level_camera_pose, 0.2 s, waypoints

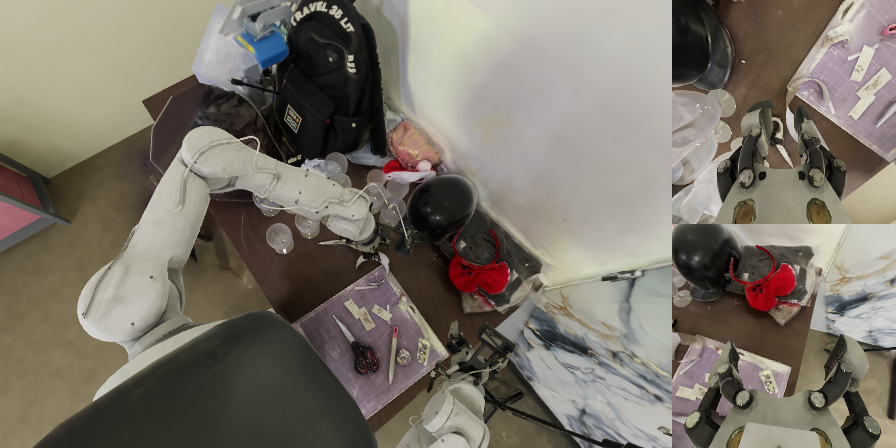R 347 822 -11, 52 57 64, 78 -1 -62, 120. L 127 904 225, 40 90 -15, -36 0 -93, 27. Camera 997, 0 95 33, 100 0 0
R587706247552557564578499438120 L532726306540590485464500407027

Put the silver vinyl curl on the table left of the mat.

L531727306539591485464499407005
